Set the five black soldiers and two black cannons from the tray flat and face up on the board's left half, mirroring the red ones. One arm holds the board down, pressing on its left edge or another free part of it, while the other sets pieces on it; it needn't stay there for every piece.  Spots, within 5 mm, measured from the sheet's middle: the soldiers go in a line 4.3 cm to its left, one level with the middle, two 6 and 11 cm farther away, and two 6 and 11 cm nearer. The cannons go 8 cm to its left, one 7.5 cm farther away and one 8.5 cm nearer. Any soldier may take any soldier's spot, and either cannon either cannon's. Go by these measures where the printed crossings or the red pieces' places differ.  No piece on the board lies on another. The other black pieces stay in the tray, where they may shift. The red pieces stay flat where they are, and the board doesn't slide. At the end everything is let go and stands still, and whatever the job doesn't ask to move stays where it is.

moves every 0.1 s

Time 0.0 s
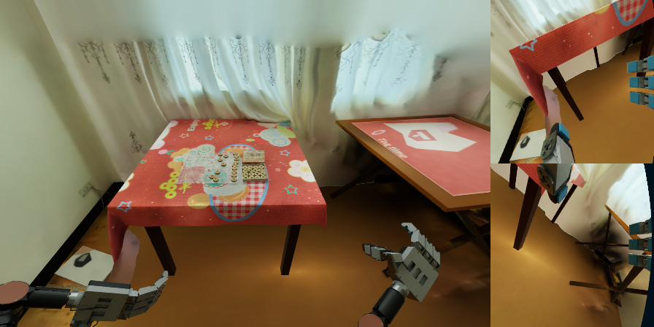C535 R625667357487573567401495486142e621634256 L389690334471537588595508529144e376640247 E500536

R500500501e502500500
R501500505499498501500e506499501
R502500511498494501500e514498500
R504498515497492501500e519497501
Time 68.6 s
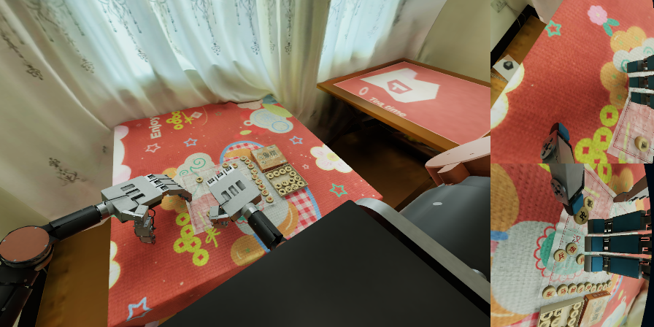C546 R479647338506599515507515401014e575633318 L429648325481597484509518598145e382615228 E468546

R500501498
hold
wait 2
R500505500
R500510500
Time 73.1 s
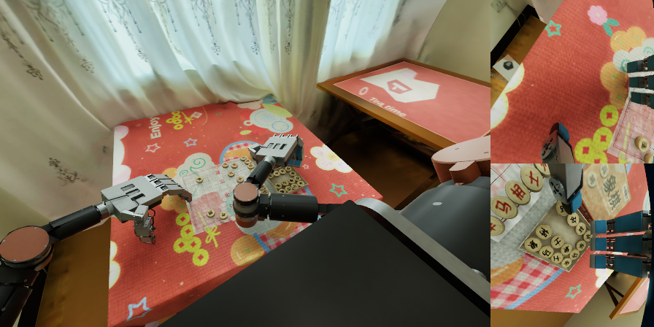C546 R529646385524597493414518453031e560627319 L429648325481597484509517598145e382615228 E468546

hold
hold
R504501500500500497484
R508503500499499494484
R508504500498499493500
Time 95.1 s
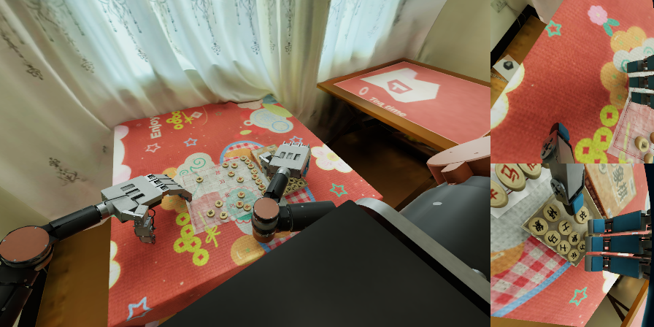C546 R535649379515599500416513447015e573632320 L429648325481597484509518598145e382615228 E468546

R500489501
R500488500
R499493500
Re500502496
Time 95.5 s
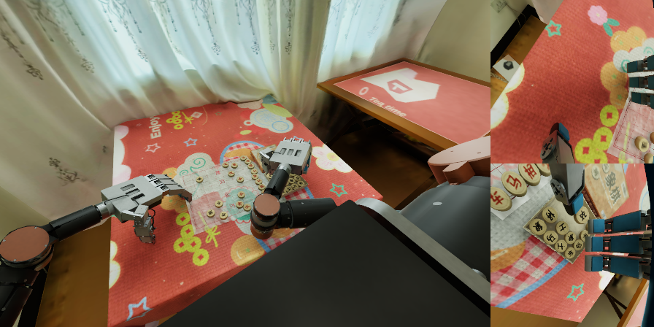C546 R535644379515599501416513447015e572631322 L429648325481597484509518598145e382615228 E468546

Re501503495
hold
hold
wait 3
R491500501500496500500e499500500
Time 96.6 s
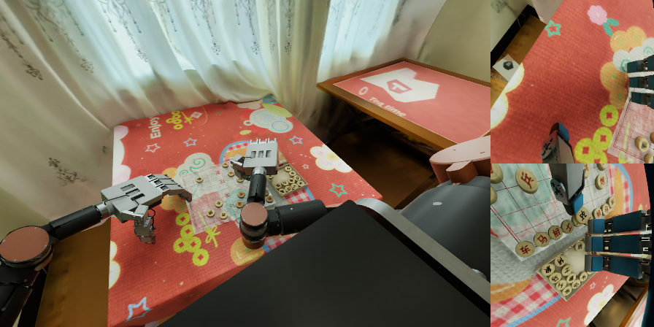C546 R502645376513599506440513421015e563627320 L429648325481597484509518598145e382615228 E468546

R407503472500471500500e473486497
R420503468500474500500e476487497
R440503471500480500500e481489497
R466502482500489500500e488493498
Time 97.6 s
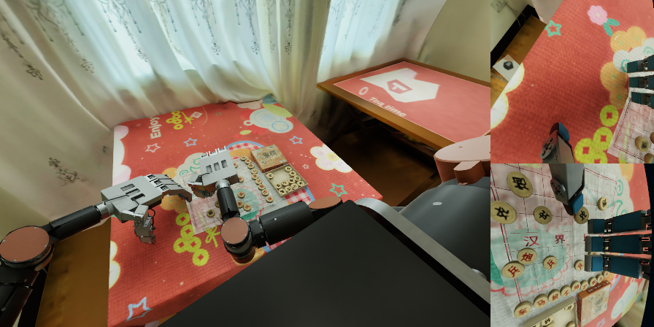C546 R469647363510599510473512404015e553622319 L429648325481597484509518598145e382615228 E468546

R500510501
R501507500
R501506500
R500508500e499497506
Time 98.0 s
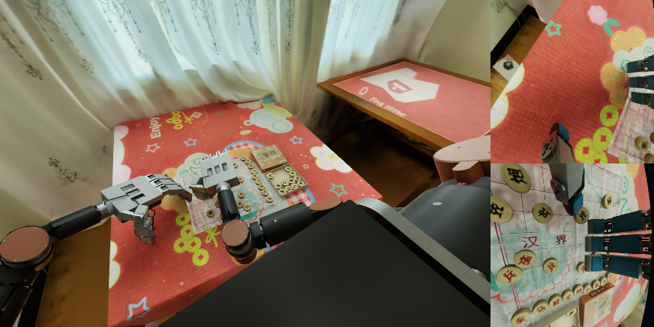C546 R469651363510599510473512404015e554622319 L429648325481597484509518598145e382615228 E468546

R500508500e498496507
R500504501
R500504500
R500503500
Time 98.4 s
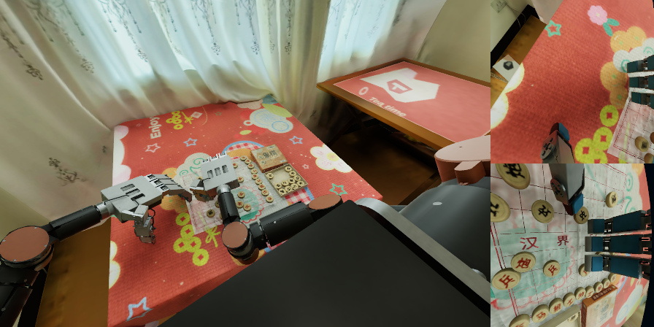C546 R469653363510599510473513405015e553621320 L429648325481597484509518598145e382615228 E468546

hold
R500501500500500500514e498496505
R500501500500500500514e498496505
R500500500500500500506
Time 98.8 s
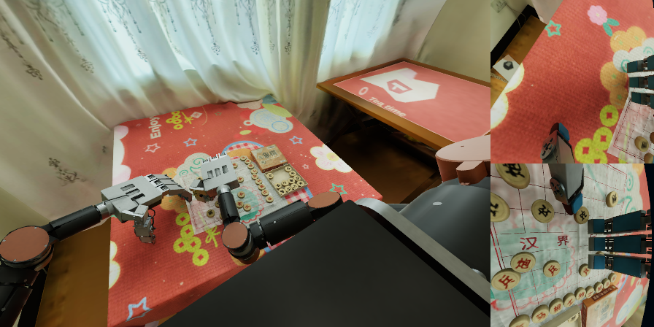C546 R469653363510599510473513405023e553621321 L428648325481597484509517598145e382615228 E468546

hold
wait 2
R500498500
R500495500
R500491500
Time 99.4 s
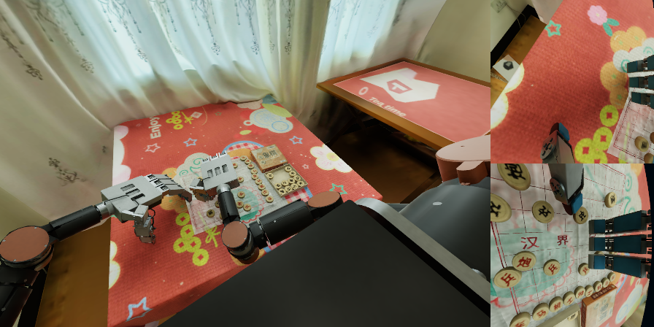C546 R469652363510599510473512405025e553620322 L428648325481597484509517598145e382615228 E468546

R500488500
R500488500500500500507
R500488500500500500507e496492510
R499493500e497493509
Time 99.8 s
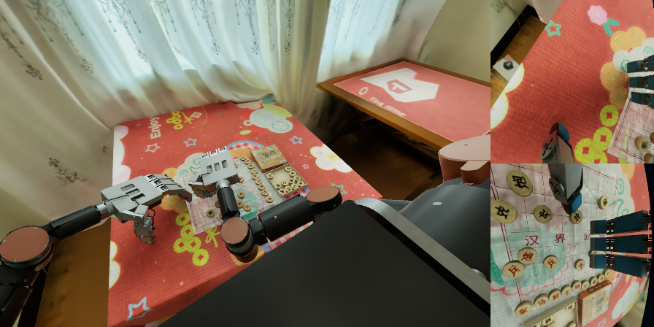C546 R469647363511599510473512405030e552618324 L428648325481597484509518598145e382615228 E468546

R499497501
hold
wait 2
R510499507501504500500e503502500
R536496524501514499500e509507500
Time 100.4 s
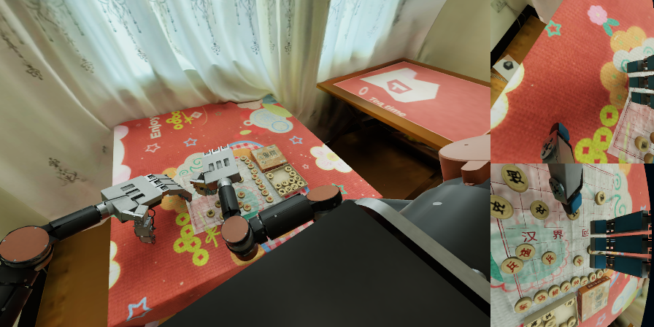C546 R474646366512599510467514407031e553619325 L428648325481597484509518598145e382615228 E468546

R568495538501524497500e517512501
R591498540500531495500e522515500
R599502531498533494500e522515499
R588505517497529494500e520513498
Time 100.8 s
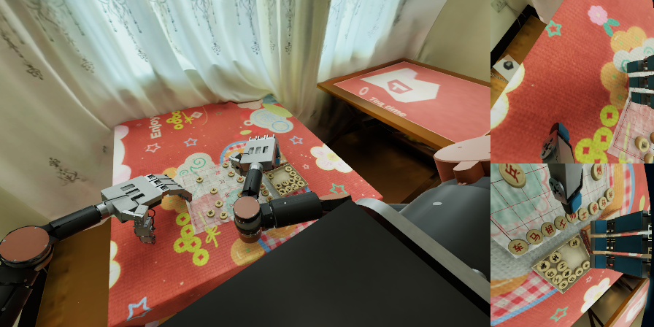C546 R509644380522597503433517428031e561624325 L429648325481597484509518598145e382615228 E468546

R555505507498518496500e513508498
R519503501499506499500e505503500
R503501500
hold
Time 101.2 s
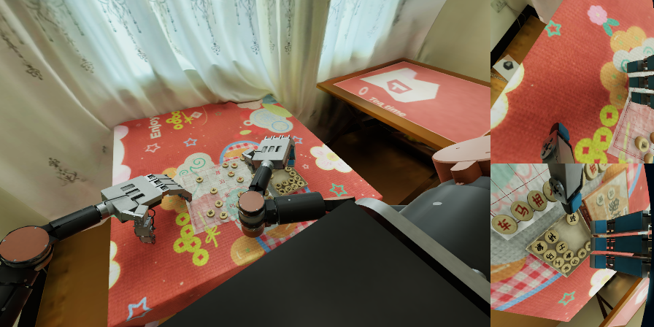C546 R523646382525597498423519439031e564626325 L429648325481597484509518598145e382615228 E468546

hold
hold
R503502499500500500476
R507504498499500501476
R509505498
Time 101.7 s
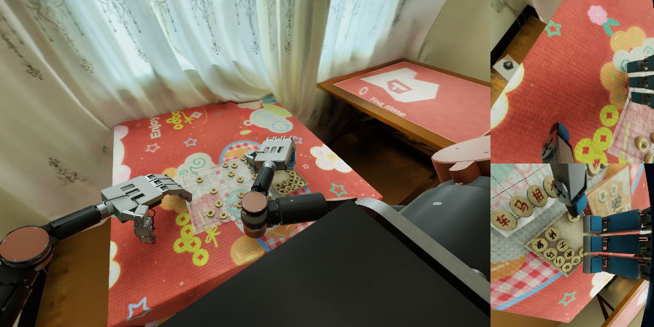C546 R525647382525597497423517438006e566627325 L429648325481597484509518598145e382615228 E468546

R509506498499500501500
R508506498499500502500
R508505498
R509505498499501501500
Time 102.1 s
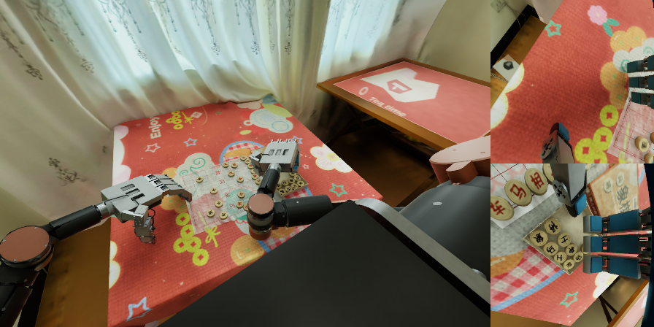C546 R528649381523597495423515438006e570629324 L429648325481597484509518598145e382615228 E468546

R509505498
R505506499
R501507500
R500505500
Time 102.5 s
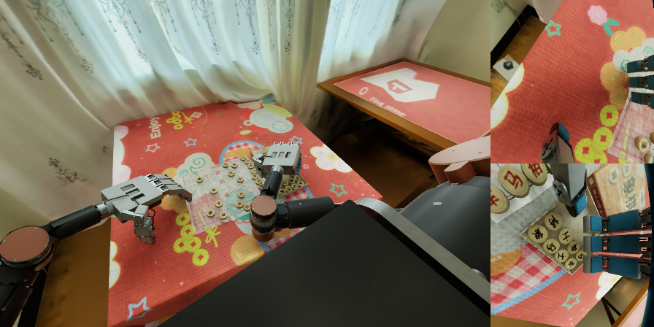C546 R530652380522597495422514439006e572630324 L429648325481597484509518598145e382615228 E468546

R500502500
R504501499
R509501499
R511500499
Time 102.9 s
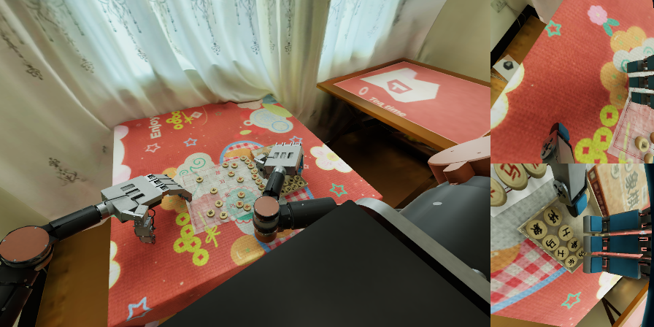C546 R532652380522597495422514439006e574631323 L429648325481597484509518598145e382615228 E468546

R511500499
R510501500
R510501500
R511500499
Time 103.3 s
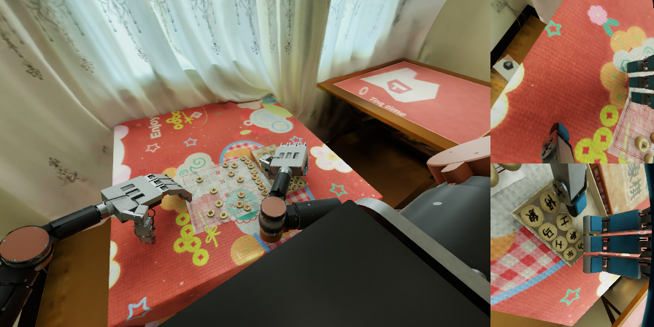C546 R537652380522597495422514439006e579632324 L429648325481597484509518598145e382615228 E468546

R511500499
R510500499
R510500499
R506500500
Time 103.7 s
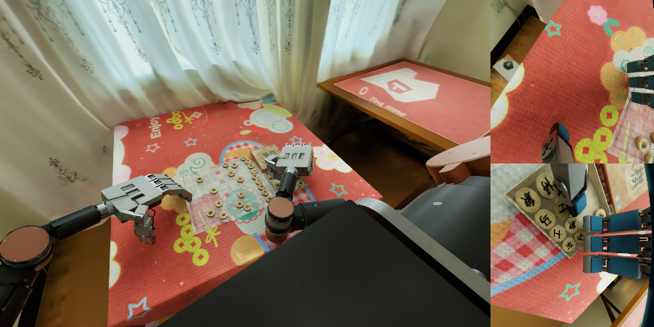C546 R541652379522597495422514439006e582633324 L429648325481597484509518598145e382615228 E468546

Re502503494
R500497500e500503494
R500495499
R496496500501500502518
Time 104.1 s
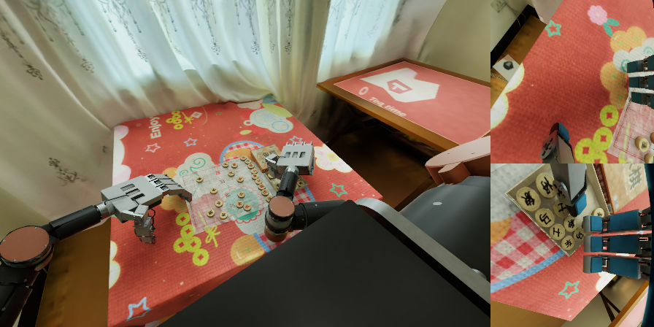C546 R541651379522597495422514439007e582633322 L429648325481597484509518598145e382615228 E468546

R493498501502500502518
R495499500501500501508
R495500500501500501500
R494500500502500501500
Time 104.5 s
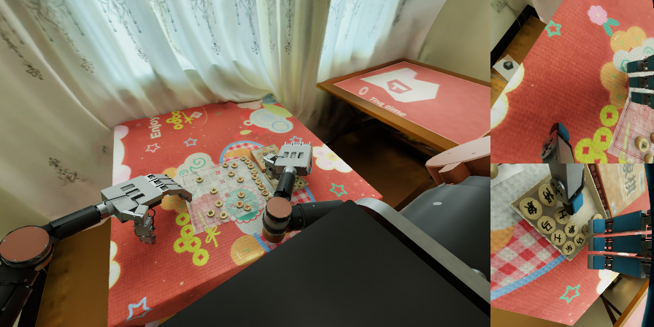C546 R538650379519598497422514439022e581633322 L429648325481597484509518598145e382615228 E468546

R495499500
R497499500501500501500
R496500500e498502494
R496500500501500500500e497502494
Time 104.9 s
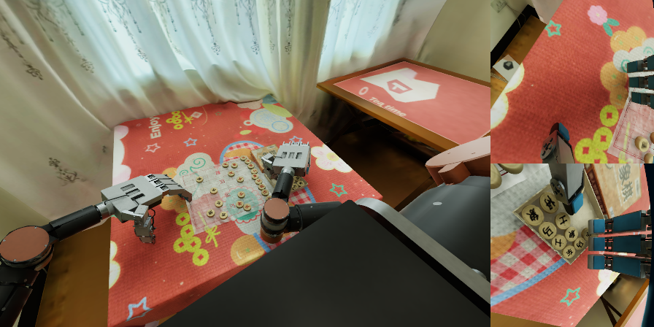C546 R537650380518598499422514439022e579633321 L429648325481597484509518598145e382615228 E468546

R497500500502500501500
R496500500
R497500500
hold
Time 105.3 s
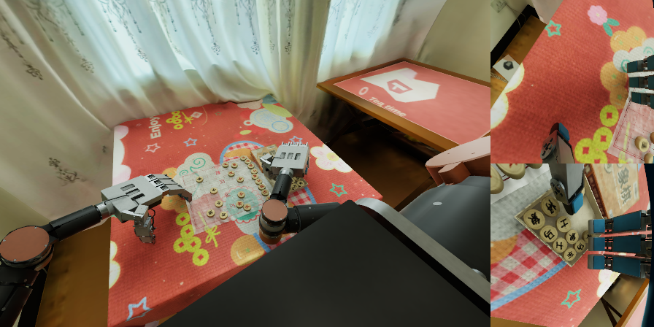C546 R535650380518598501422514440022e578633320 L429648325481597484509518598145e382615228 E468546

R498500500501500501500
R497500500
R498500500
R498499500
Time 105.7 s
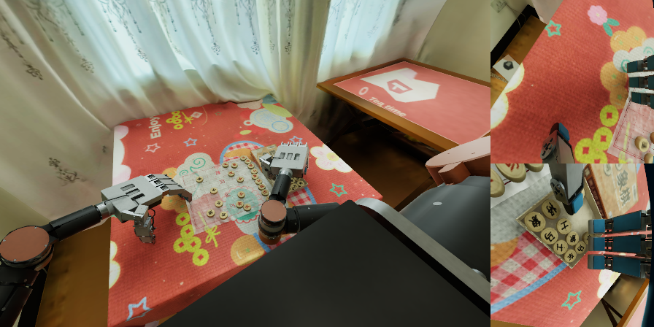C546 R534650380517599501421514440022e578633320 L429648325481597484509518598145e382615228 E468546

R497499500501500500500
R497500500
R498500500501500501500
R498500500
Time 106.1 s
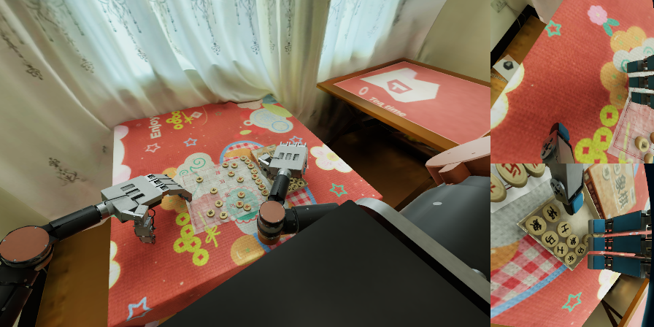C546 R533650380516599503421514440022e577633320 L429648325481597484509518598145e382615228 E468546

hold
R500498500
R500496500
R500498501
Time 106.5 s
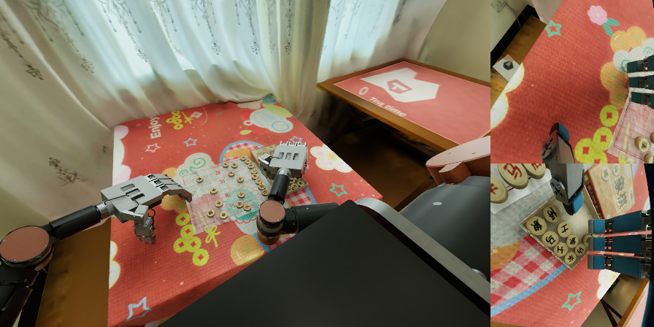C546 R533649380516599503421514440022e576633320 L429648325481597484509518598145e382615228 E468546

hold
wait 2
R495499500500502499500
R491498501499503498500
R494499501
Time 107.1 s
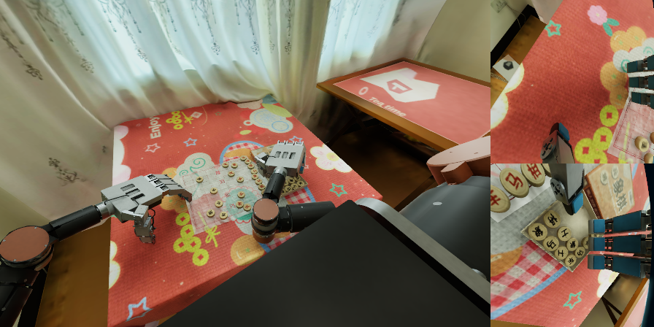C546 R531648380518598502420515442022e572631320 L428648325481597484509518598145e382615228 E468546

R495499501499502499500
R494499501498503499500
R494498501499503499500
R494499501499503499500
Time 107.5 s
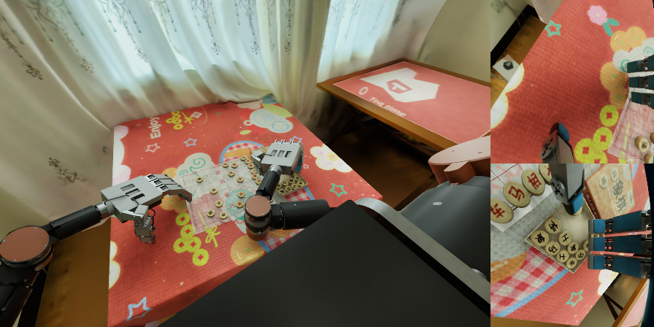C546 R529648380520598499418516445022e568630320 L429648325481597484509518598145e382615228 E468546

R494499501499502499500
R495499501500502499500
R495499501499502499500
R496499500
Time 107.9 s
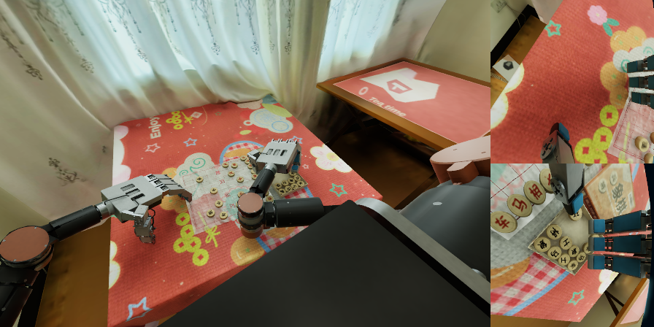C546 R526648381521598497417516447022e563628321 L429648325481597484509518598145e382615228 E468546

R496499500500501499500
R496499501500502499500e493493506
R497499501e494493507
R498499501500501499500
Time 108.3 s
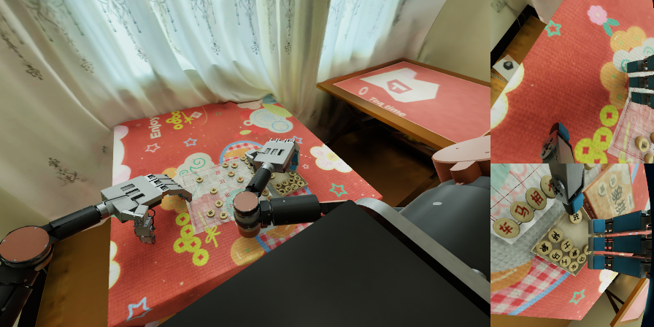C546 R525647381522598496416517449023e561626322 L429648325481597484509518598145e382615228 E468546

R497500500
R497499500
R498499500499501500500
R498500500
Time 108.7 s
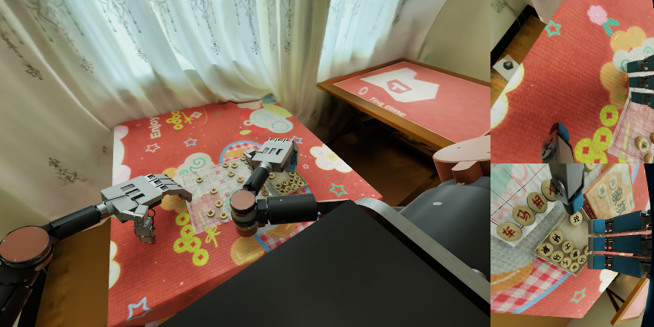C546 R524647381522597495415517450023e559624322 L429648325481597484509518598145e382615228 E468546

R498500501500501499500
R498500501
R497499500499501500500e496495505
R498499500e496494506
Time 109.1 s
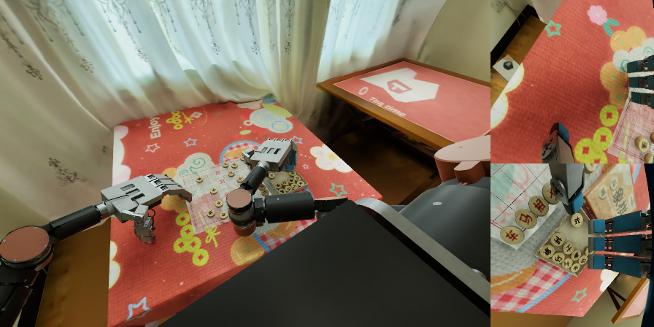C546 R523647381523597494415517451023e557623323 L429648325481597484509518598145e382615228 E468546

R498498501500501499500
R498500501
R497500500
hold
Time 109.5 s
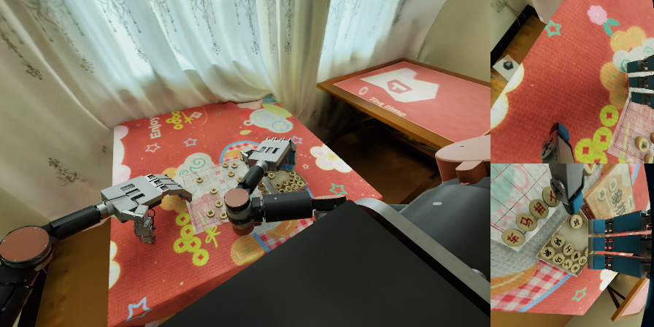C546 R522647381524597493414518452023e556622323 L429648325481597484509518598145e382615228 E468546

hold
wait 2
R505501500499500498492
R509502500498500497492
R510502501498500498500
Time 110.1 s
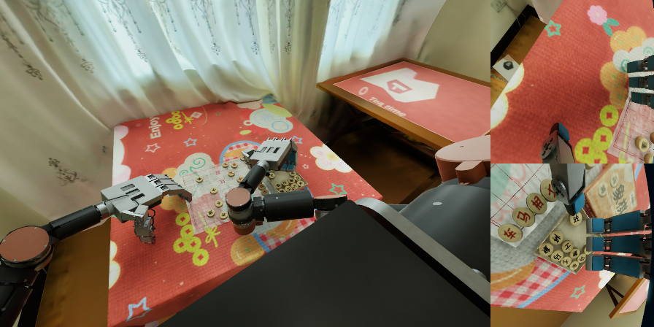C546 R525647381526596491415519451015e557622324 L429648325481597484509518598145e382615228 E468546

R510502500497500498500
R510503500497500497500
R510503500498500497500
R510502500498500497500
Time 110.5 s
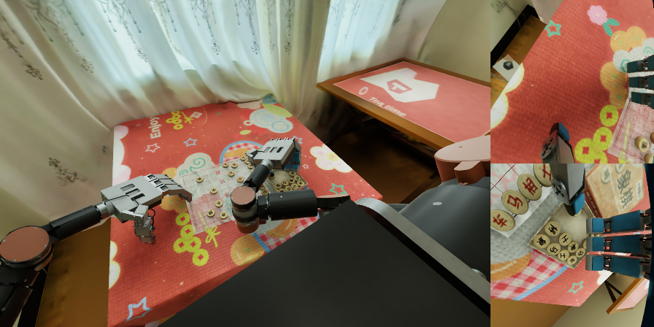C546 R529648381531594488416521450015e560624325 L429648325481597484509518598145e382615228 E468546

R510502500498500497500
R506505500
R502508500
R501506500
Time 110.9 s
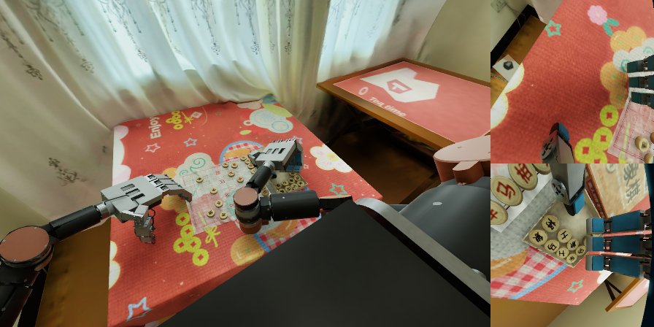C546 R531651381532594487416522450015e562624325 L429648325481597484509518598145e382615228 E468546

R500502500
R505501499e505500506
R510500499e510502506
R512500500
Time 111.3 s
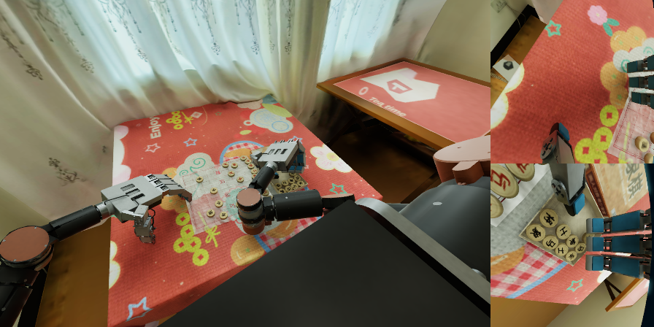C546 R533651381533594487416522450015e564625326 L429648325481597484509518598145e382615228 E468546

R511501499
R511500498
R512500498
R512501499
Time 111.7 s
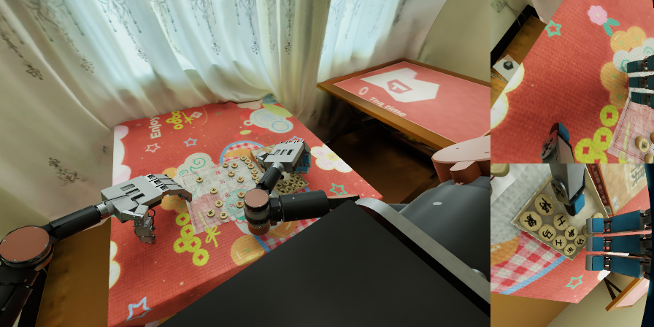C546 R539651380532594487416522450015e569627327 L429648325481597484509518598145e382615228 E468546

R512501499
R507500499
hold
Re499503494
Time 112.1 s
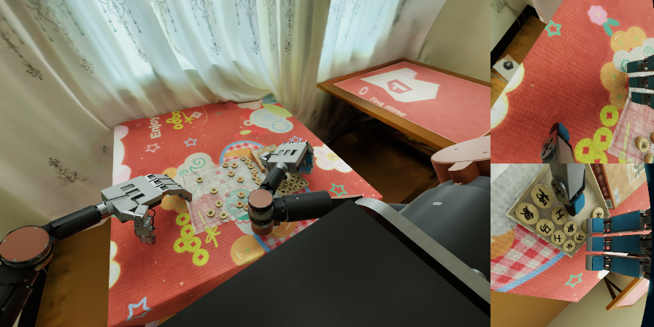C546 R541651380533594487416522450015e571628327 L429648325481597484509518598145e382615228 E468546

R500497500e499503494
R500495500
R496496500502499503510
R493499500504498504510
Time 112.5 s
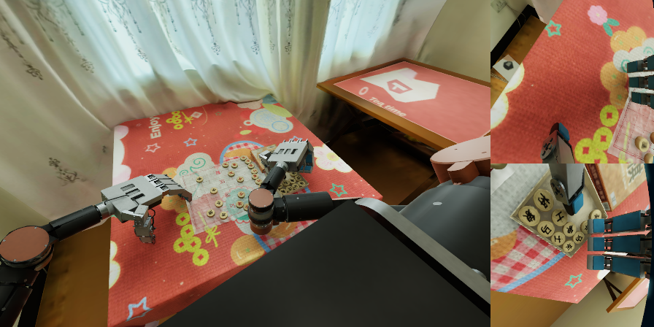C546 R540649380530595489416520450021e571628326 L429648325481597484509518598145e382615228 E468546

R494500500503499503500
R496500500502499503500
R496500499502499503500
R496500499503499503500e500505491
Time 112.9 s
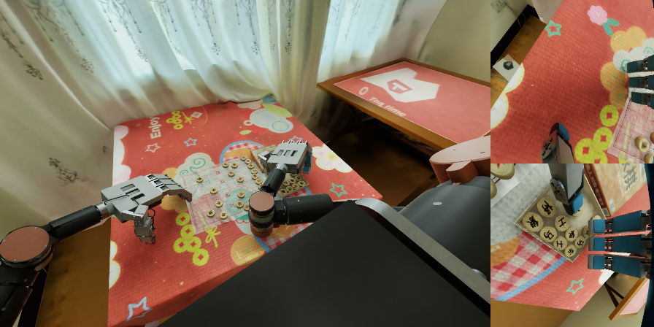C546 R537649380525597493416518449023e571629325 L429648325481597484509518598145e382615228 E468546

R496500500503499502500e500505490
R496501500502499502500
R496500500502499502500
hold
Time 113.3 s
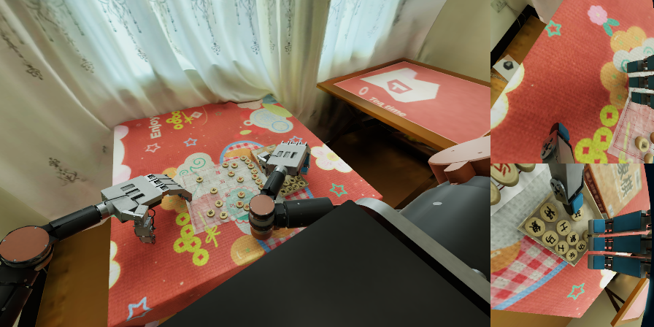C546 R536650380522597496416517448023e571630322 L429648325481597484509518598145e382615228 E468546

R498500500501500501500
R497500500501499502500
R498500499501499502500
R498500500
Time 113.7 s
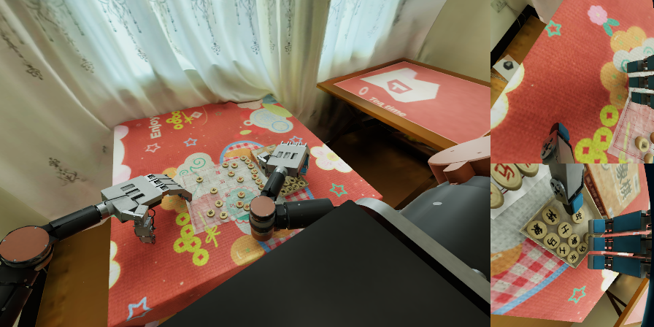C546 R535650380519598498416515448023e571630322 L429648325481597484509518598145e382615228 E468546

R498500500502500501500
R498499500
R499500500501499501500
R498500500
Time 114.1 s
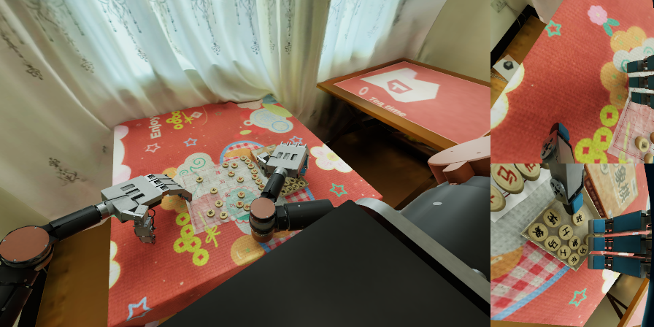C546 R533650380517599500416515448023e572631321 L429648325481597484509518598145e382615228 E468546

R498500500501500501500
hold
R500497500
R500496500
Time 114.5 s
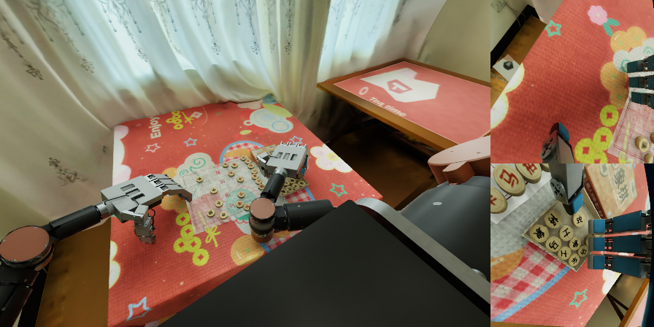C546 R533649380516599501416514448023e571631321 L429648325481597484509518598145e382615228 E468546

R500497500e501503495
Re501503495
hold
hold
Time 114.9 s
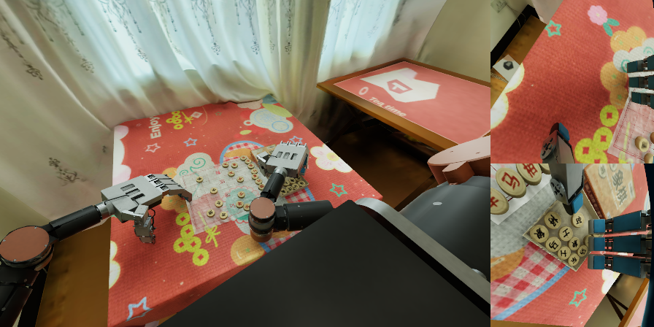C546 R533649380516599501416514448023e571631320 L429648325481597484509518598145e382615228 E468546

hold
R502503500501499501500
R503506499
R504507499499500500500
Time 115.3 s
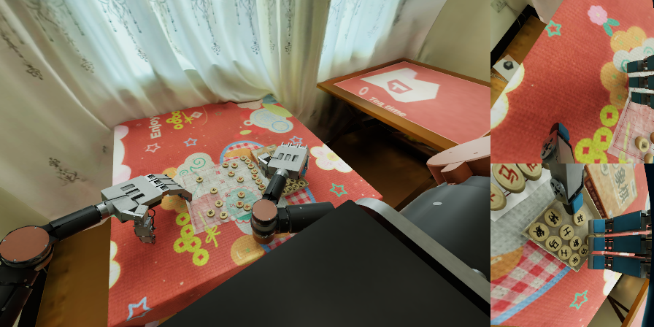C546 R534650379515599501416514447023e573632320 L429648325481597484509518598145e382615228 E468546

R503506499
R502505500
R501505500
R501504500
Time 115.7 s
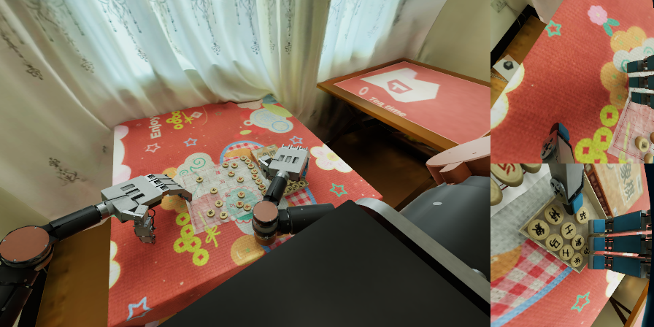C546 R534653379515599501416513447023e574632319 L429648325481597484509518598145e382615228 E468546

R502502501
R501501501
hold
R500500500500500501489
